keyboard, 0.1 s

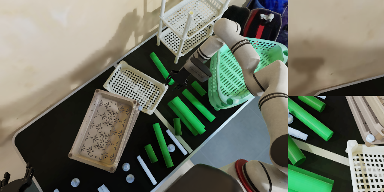R 124 805 327, -49 82 -30, -80 -28 54, 36. L -403 659 -32, -34 58 74, 91 2 41, 63. Camera 908, 0 95 33, 100 0 0

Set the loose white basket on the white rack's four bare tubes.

R> a1 f1 i1 q1 x1
